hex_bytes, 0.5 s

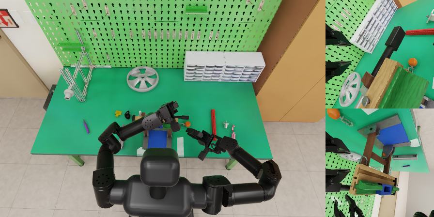R 170 1206 587, -79 28 55, -32 -95 3, 33. L 66 1082 725, 26 65 71, -87 48 -11, 34. Camera 1428, 0 84 54, 100 0 0

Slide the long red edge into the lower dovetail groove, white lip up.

5EC5A6723A9F7F668EAF8800800800800800800AFB
